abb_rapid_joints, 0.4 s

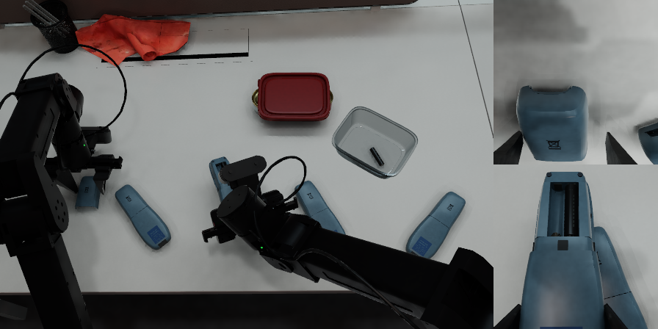R joints 55 115 76 -10 16 30, 317 98 73, 56 38 -73, 40 -90 -16, 52. L joints 16 133 112 -84 -4 14, 369 415 21, -34 0 -94, -1 -100 0, 55. Camera 13 8 882, 43 9 -90, 5 -100 -8
T_ROB_R: MoveAbsJ [55.0,114.5,75.8,-10.2,16.4,30.1], vmax, fine, tool0;
T_ROB_R: g_MoveTo 52.0;
T_ROB_L: MoveAbsJ [15.5,133.4,112.3,-83.9,-4.5,14.1], vmax, fine, tool0;
T_ROB_L: g_MoveTo 55.0;

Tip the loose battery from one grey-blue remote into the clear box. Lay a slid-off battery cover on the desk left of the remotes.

T_ROB_R: MoveAbsJ [64.0,128.0,83.9,-5.2,29.8,22.1], vmax, fine, tool0;
T_ROB_R: g_MoveTo 11.0;
T_ROB_L: g_MoveTo 54.6;
